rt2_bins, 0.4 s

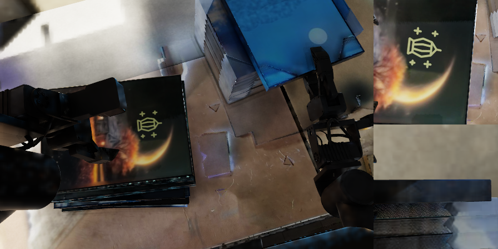R 488 -316 234, 100 0 2, 2 0 -100, 50. L 346 179 298, 8 -29 -95, -100 -8 -5, 78. Camera 169 42 923, 26 -4 -96, -14 -99 0

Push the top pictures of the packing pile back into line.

0 123 128 128 128 128 128 129 128 128 128 128 128 128 64
